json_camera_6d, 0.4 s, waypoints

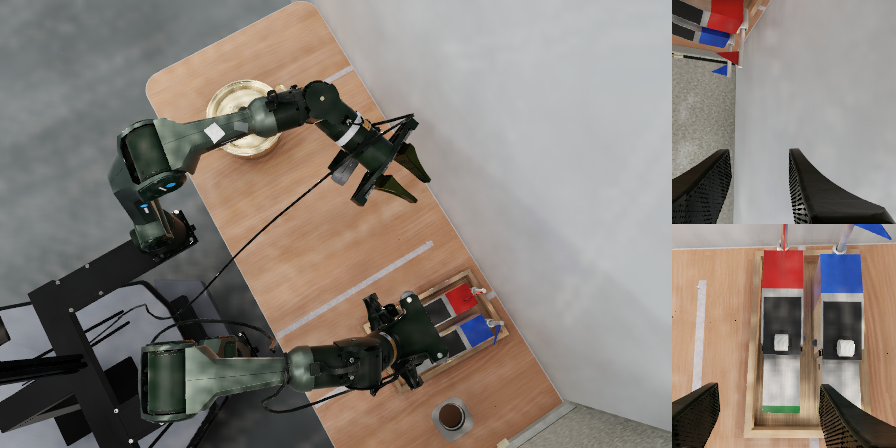R 123 192 920, 39 -3 92, 47 87 -17, 60. L 132 -61 854, 76 58 31, 55 -82 17, 35. Camera 1102, 0 -20 -98
{"right": {"position": [0.123, 0.192, 0.920], "rotation": [0.793, -0.497, -0.352, 0.467, 0.867, -0.171], "gripper": 0.060}, "left": {"position": [0.132, -0.061, 0.854], "rotation": [-0.345, -0.044, 0.938, 0.554, -0.816, 0.165], "gripper": 0.035}}

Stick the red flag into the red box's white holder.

{"right": {"position": [0.116, 0.204, 0.922], "rotation": [0.783, -0.495, -0.377, 0.465, 0.868, -0.173], "gripper": 0.066}, "left": {"position": [0.132, -0.061, 0.854], "rotation": [-0.345, -0.044, 0.938, 0.554, -0.816, 0.165], "gripper": 0.036}}
